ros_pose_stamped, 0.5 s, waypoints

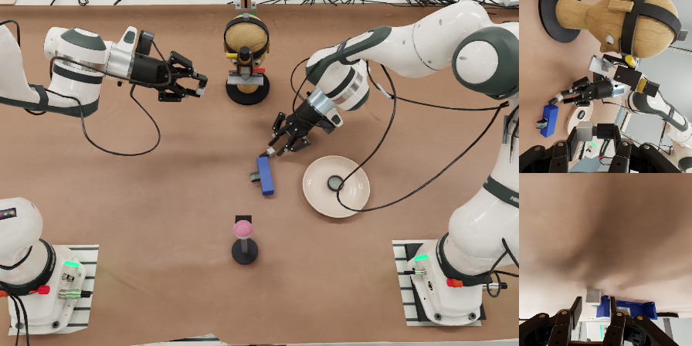R 363 -88 25, -44 66 -61, -83 -56 0, 40. L 425 122 257, -1 -91 -42, 33 -40 85, 48. Camera -202 -9 1072, 42 -2 -91, -3 -100 1
right_pose: {position: {x: 0.3625, y: -0.0882, z: 0.0254}, orientation: {x: -0.791, y: 0.422, z: 0.391, w: 0.207}}
right_gripper: {position: 0.0403}
left_pose: {position: {x: 0.4249, y: 0.1218, z: 0.2565}, orientation: {x: 0.832, y: 0.138, z: -0.096, w: 0.528}}
left_gripper: {position: 0.0485}

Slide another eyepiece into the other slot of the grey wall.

right_pose: {position: {x: 0.3632, y: -0.0834, z: 0.0198}, orientation: {x: -0.790, y: 0.423, z: 0.393, w: 0.209}}
right_gripper: {position: 0.0399}
left_pose: {position: {x: 0.4250, y: 0.1218, z: 0.2566}, orientation: {x: 0.832, y: 0.138, z: -0.096, w: 0.529}}
left_gripper: {position: 0.0081}
